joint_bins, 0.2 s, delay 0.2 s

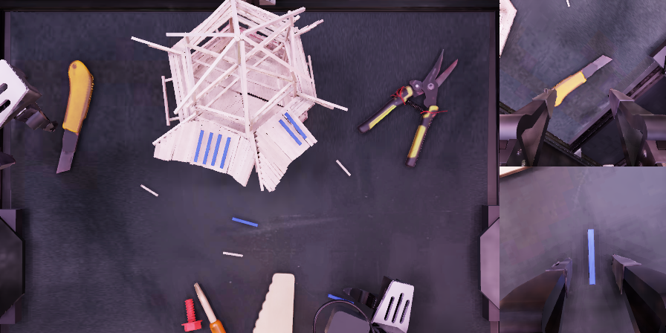R joints 24 2 52 -45 24 82, -67 -155 17, 14 40 -91, 95 -31 0, 29. L joints 46 -16 25 0 81 -85, 188 273 196, -1 -2 -100, -64 77 -1, 56. Camera 146 -8 698, 2 1 -100, -1 -100 -1

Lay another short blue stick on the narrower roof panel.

128 128 127 129 129 127 133 128 128 128 128 128 128 254
